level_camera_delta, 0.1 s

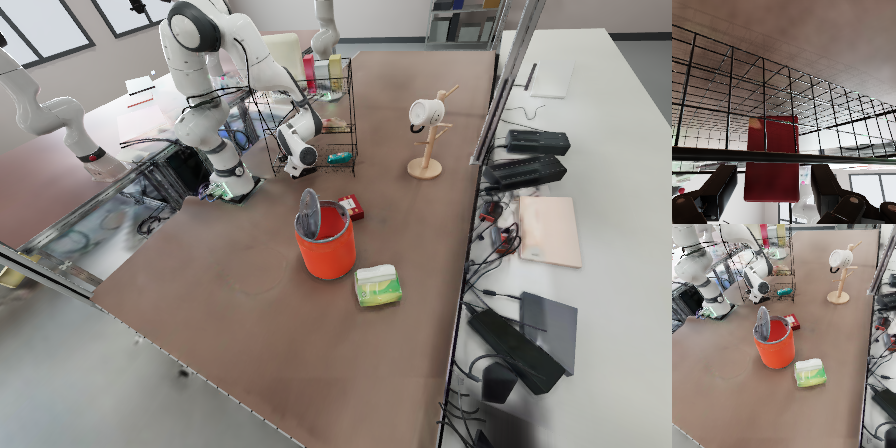R -299 678 1062, -39 46 79, -90 -2 -44, 64. Camera 748, -8 76 65, 99 11 0

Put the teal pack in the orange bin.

R500507503499502497500
